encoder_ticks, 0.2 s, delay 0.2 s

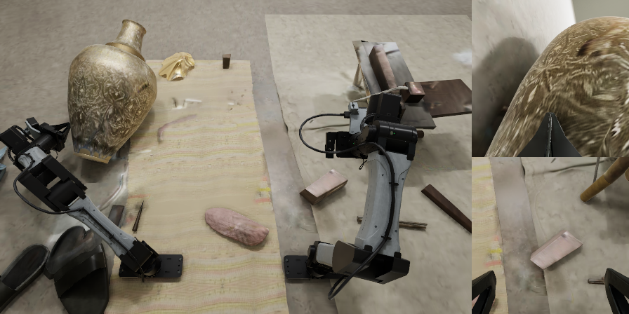R joints -13 76 97 -84 -6 -11, 271 -312 309, 47 -1 -88, -2 -100 0, 98. L joints 52 141 111 -9 63 -40, 478 634 129, 92 -27 -28, 19 -32 93, 0. Camera -139 -10 950, 51 1 -86, 1 -100 0
1900,2912,3156,1095,1984,1928,98,2637,3649,3312,1947,2767,1593,0

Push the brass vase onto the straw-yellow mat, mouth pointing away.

1900,2912,3156,1095,1984,1928,98,2590,3492,3198,1807,2706,1754,0
